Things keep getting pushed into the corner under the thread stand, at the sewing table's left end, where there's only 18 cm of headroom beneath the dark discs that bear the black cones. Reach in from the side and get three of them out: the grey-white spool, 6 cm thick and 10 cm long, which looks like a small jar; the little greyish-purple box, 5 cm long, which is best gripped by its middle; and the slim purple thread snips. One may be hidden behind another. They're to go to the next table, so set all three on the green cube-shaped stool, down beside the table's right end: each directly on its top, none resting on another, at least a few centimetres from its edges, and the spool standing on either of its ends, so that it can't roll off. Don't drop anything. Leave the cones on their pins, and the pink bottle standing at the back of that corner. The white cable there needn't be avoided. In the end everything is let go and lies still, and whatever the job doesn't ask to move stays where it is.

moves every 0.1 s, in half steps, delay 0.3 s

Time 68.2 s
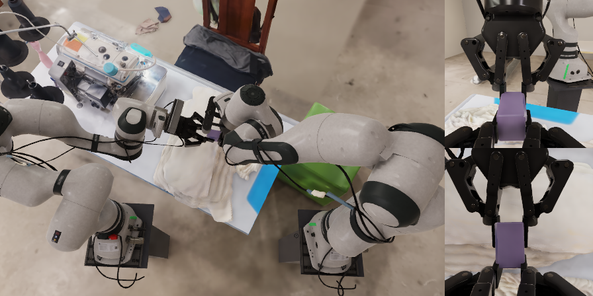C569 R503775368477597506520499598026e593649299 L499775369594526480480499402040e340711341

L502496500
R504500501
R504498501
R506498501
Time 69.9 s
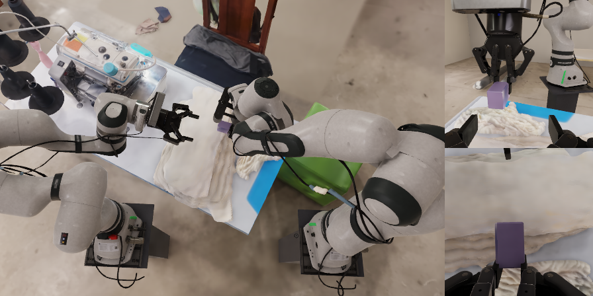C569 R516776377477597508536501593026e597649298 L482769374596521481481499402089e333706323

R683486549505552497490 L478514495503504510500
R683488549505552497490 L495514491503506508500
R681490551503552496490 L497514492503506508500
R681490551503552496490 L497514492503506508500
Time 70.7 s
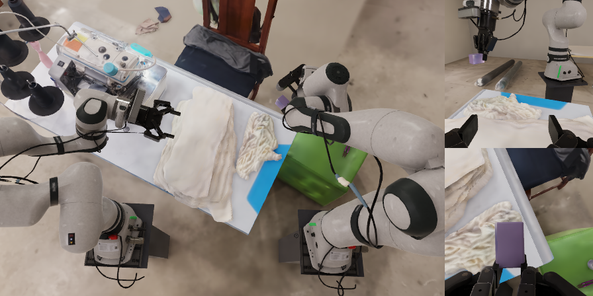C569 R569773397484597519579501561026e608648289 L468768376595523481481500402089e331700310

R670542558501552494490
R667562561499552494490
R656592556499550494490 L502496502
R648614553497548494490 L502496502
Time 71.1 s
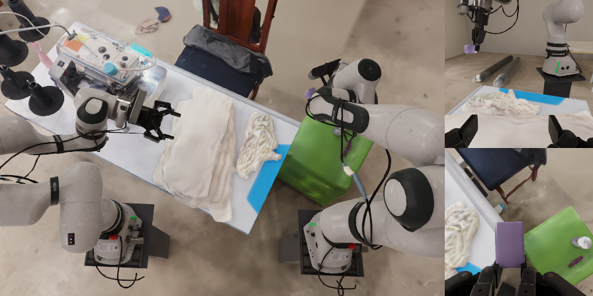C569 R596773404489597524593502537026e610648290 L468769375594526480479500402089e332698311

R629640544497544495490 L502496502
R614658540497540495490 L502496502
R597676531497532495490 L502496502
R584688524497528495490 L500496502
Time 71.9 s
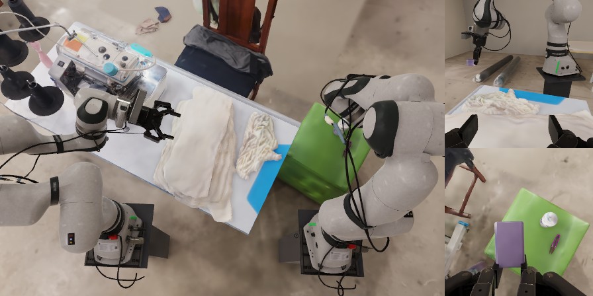C569 R634806412502597526600500491026e610658328 L468769375594526480479500402089e332698311

R522704503502514502490 L500496502
R518704502502514502490
R516704504504512501490
R515704506504512501490
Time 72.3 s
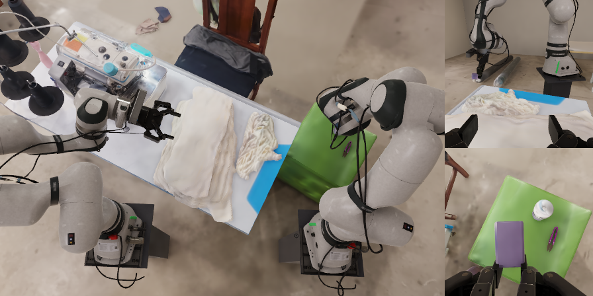C569 R640834410506597523598498482026e624676348 L468769375594526480480500402089e332698311

R513704508506512501490
R513702510506514501490
R513688512506514501490
R513674512506512499490
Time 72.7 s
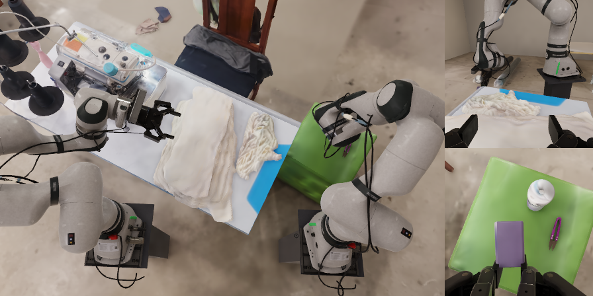C569 R643862406507597521597498475026e639702359 L468769375595526480480500402089e332698311

R510646515506508499490
R507622519506504499490
R503604521506502497490
R501594522506500497490e467594502
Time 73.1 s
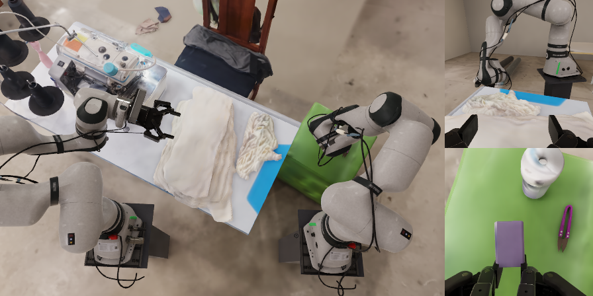C569 R645887404507598520595499469026e644727362 L468769376595525481480500402089e332698310

R497566520506498499490
R496544518
R492524513
R494510513
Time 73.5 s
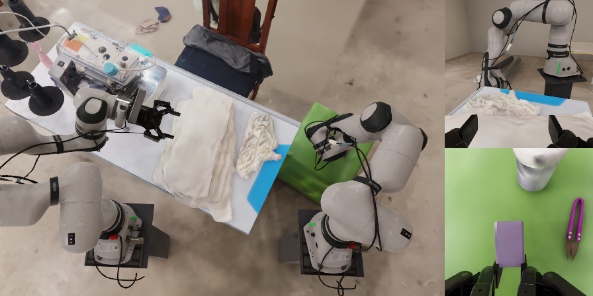C569 R646902405508597522594499467026e643741362 L468769376595525481480500402089e332698310

R494506511
R493504509
R492506503
R492506499
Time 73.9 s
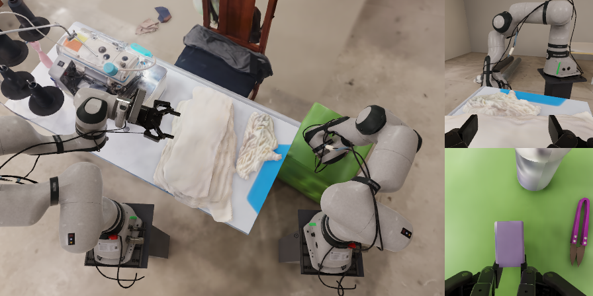C569 R647905406509597523594499467026e641746362 L468769376595525481480500402089e332698310

R494506497
R498502500
hold
hold
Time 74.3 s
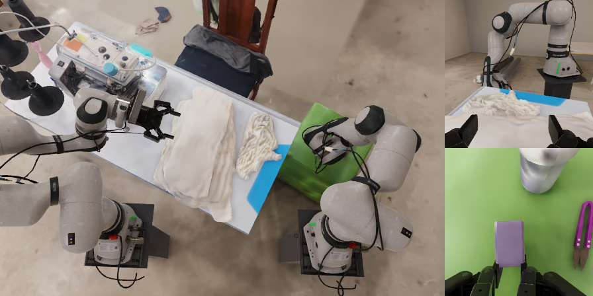C569 R646906407509597524595500468026e641746362 L468769375595525481480500402089e332698310

hold
hold
hold
hold
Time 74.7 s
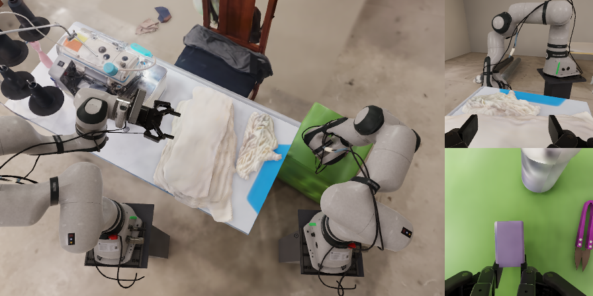C569 R646906407508597524595500468026e640746362 L468769375595525480480500402089e332698310

R500504498
R500508498
R500512498
R500516500e488514502
R500520500e486518502
R502522500
R500522500
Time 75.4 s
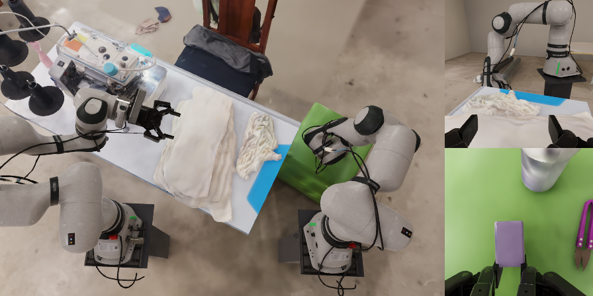C569 R646906407508597523595500468026e640747362 L468769375595525481480500402089e332698310

R499522504
R499516504
R499512504
R499508504500500498538
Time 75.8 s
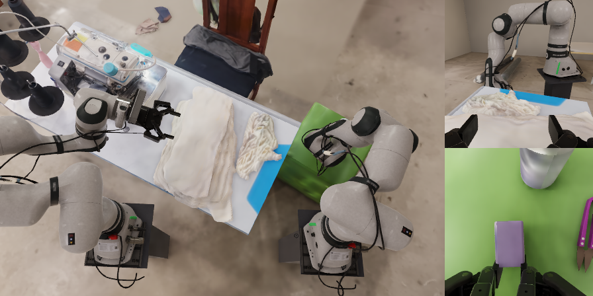C569 R646909406508597523595500468026e639748362 L468769375595526481480500402089e332698310

R499506504500500498538
R500504502500500498538
R500504502500500498529
R500504500500502500520
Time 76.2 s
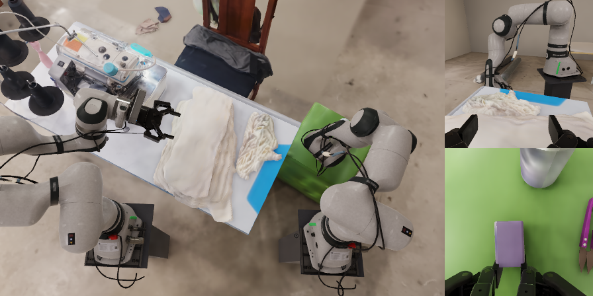C569 R646910407508597523595500468030e639749362 L468769375595526481480500402089e332698310

R502502498500502500512
hold
hold
hold
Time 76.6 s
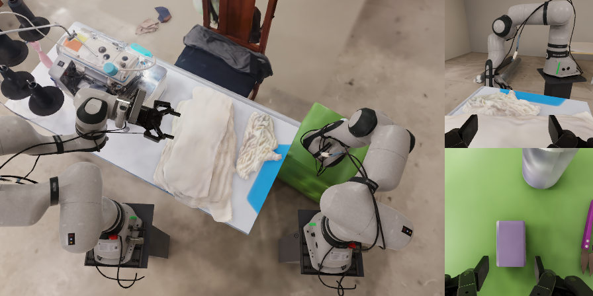C569 R645910407508597523595500468062e638750362 L468769375595526481480500402089e332698310

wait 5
R500480500
R500460500
R500432498
R499406496
R495374491
R491350489
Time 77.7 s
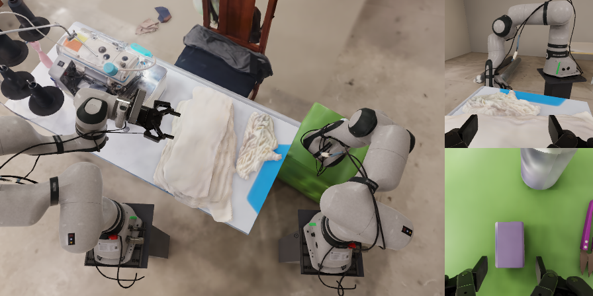C569 R646910408509597524595499468064e638749362 L468769375595526481480500402089e332698310

R490336485
R489328478
R487366474e497358495
R486408470e495400495
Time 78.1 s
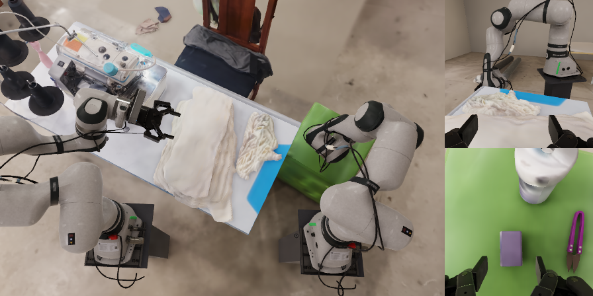C569 R647897410509597524594499467064e639738364 L468769375595526481480500402089e332698310

R486446468
R488472472
R489482478
R493486489
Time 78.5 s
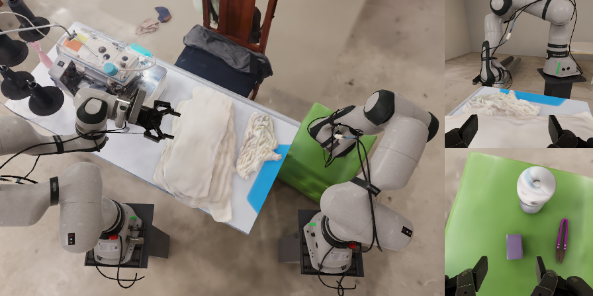C569 R647881410509596525594500466064e640722364 L468769375595526481480500402089e332698310

R496488497
R498492502
R499496504
R499500504
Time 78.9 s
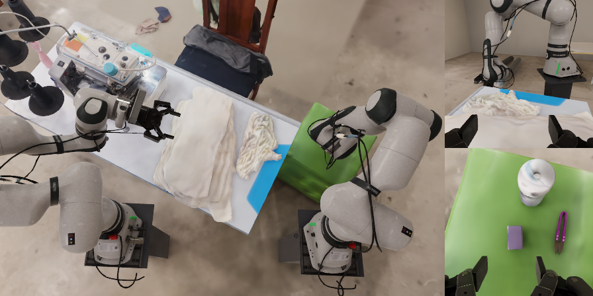C569 R646879407508597523594500467064e640718363 L468769375595526481480500402089e332698310

R499502504
R500504502
R500504502
R502504502
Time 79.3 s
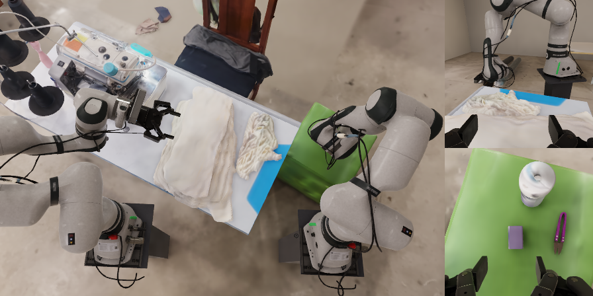C569 R646877407509597523595499467064e639717363 L468769375595526481480500402089e332698310

R502504502
R500504502
R500504502
R500504502
R501504504
R501504504
R501504504
R502502502
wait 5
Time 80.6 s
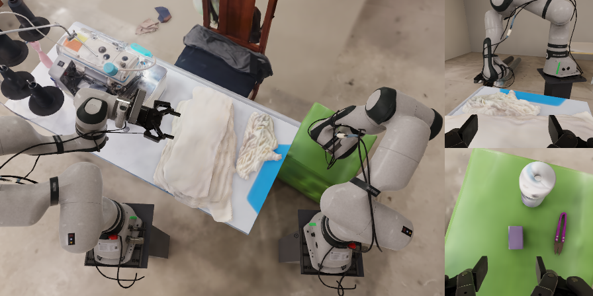C569 R646878407508597523595500467064e639717364 L468769375595526481480500402089e332698310

hold
hold
hold
hold
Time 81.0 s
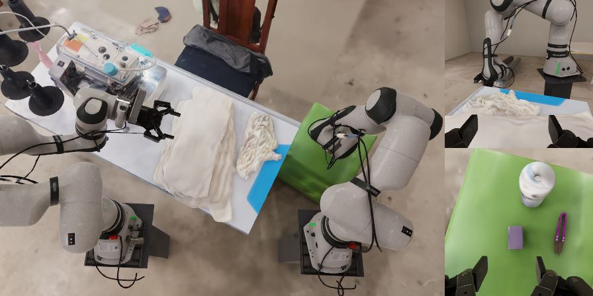C569 R646878407508597523595500467064e639717364 L468769375595526481480500402089e332698310

hold
hold
hold
hold
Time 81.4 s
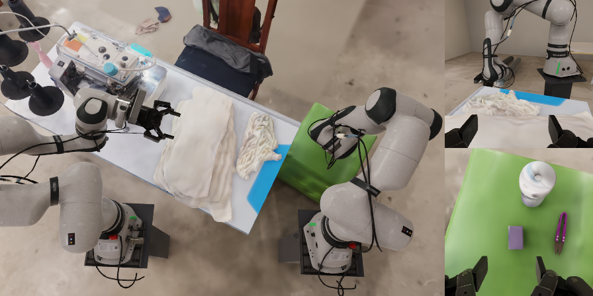C569 R646878407508597523595500467064e639717364 L468769375595526481480500402089e332698310

done
